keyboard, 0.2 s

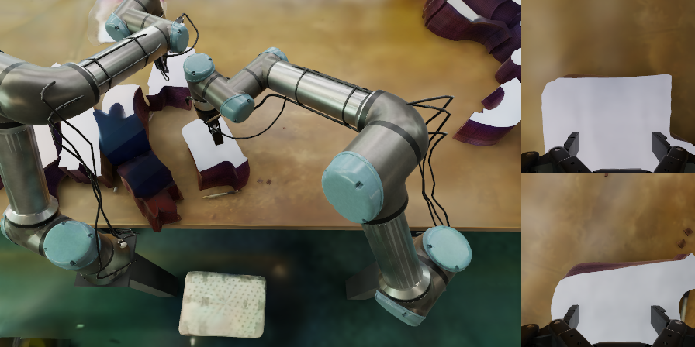R -159 963 583, -1 100 0, 33 0 -94, 87. L -337 963 874, 0 100 1, -13 1 -99, 88. Camera 1095, -1 91 41, 100 1 0

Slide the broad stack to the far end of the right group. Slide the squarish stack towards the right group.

R> s1 x1
